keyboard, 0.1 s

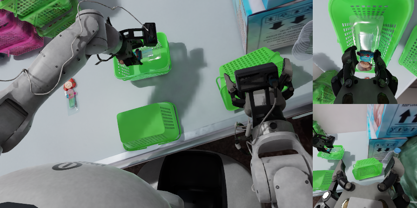R 43 581 201, -12 27 96, 99 -1 13, 120. L -315 785 355, 16 98 11, 12 10 -99, 47. Camera 878, -29 93 21, 95 30 0

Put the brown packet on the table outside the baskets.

L> d1 r10 s1 x7
